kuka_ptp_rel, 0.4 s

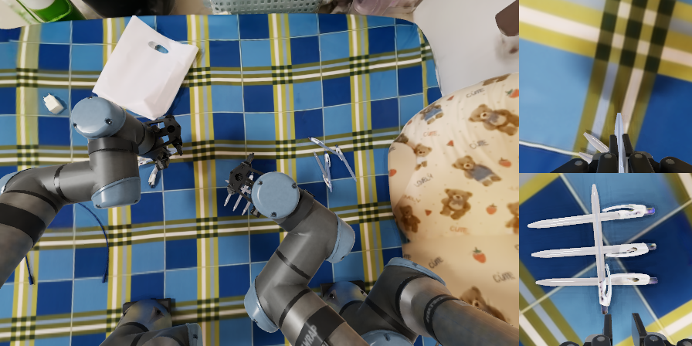R joints -40 -94 -130 -45 90 -7, 369 -78 67, 0 0 -100, 83 -56 0, 21. L joints -85 -108 -117 -46 91 79, 518 222 45, -1 1 -100, -96 -27 1, 7. Camera 370 -43 718, 10 -4 -99, -7 -100 3

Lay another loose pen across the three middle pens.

R: PTP_REL {A1 -13.59, A2 5.34, A3 -3.06, A4 -2.34, A5 -0.15, A6 14.95}
L: PTP_REL {A1 -7.75, A2 5.36, A3 -3.18, A4 -2.17, A5 -0.50, A6 -33.81}
L: GRIP(0.0)
